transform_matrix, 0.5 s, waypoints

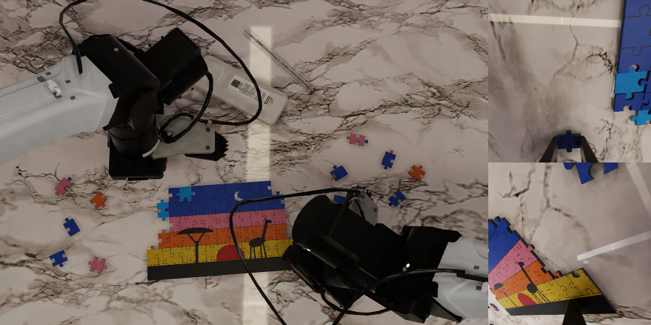R 152 -83 17, 19 44 -88, -54 -70 -47, 0. L 280 118 14, -4 -1 -100, -100 -5 4, 19. Camera -2 -4 859, 32 -1 -95, 2 -100 2
right matrix: 0.821 -0.537 0.193 0.152 -0.561 -0.700 0.441 -0.083 -0.101 -0.470 -0.877 0.017; gripper: 0.000
left matrix: 0.047 -0.998 -0.039 0.280 -0.999 -0.047 -0.005 0.118 0.004 0.040 -0.999 0.014; gripper: 0.019

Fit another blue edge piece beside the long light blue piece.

right matrix: 0.806 -0.555 0.204 0.156 -0.586 -0.706 0.397 -0.092 -0.076 -0.440 -0.895 0.011
left matrix: 0.047 -0.998 -0.047 0.278 -0.999 -0.047 -0.007 0.119 0.005 0.047 -0.999 0.031; gripper: 0.016
